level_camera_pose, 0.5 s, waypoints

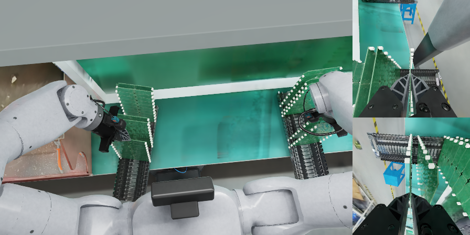R 513 838 165, 50 86 -10, -13 19 97, 2. L -158 836 106, 47 85 -24, -14 -20 -97, 2. Camera 1117, 0 98 21, 100 0 0
R628710291550586490487519597002 L461709277547585476486480403002

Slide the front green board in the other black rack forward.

R628710291550586490487519597011 L461709276547585476486480403017
